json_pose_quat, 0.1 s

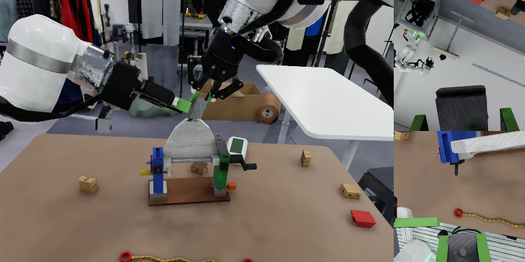R 464 -8 343, 0 39 -92, 0 -92 -39, 25. L 445 27 336, 0 -92 -39, 87 20 -46, 64. Camera -115 16 593, 87 -3 -49, -1 -100 6
{"right": {"position": [0.464, -0.008, 0.343], "rotation": [0.199, -0.980, -0.001, -0.001], "gripper": 0.025}, "left": {"position": [0.445, 0.027, 0.336], "rotation": [0.278, 0.416, 0.722, -0.478], "gripper": 0.064}}

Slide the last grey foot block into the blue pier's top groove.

{"right": {"gripper": 0.000}, "left": {"position": [0.445, 0.020, 0.334]}}
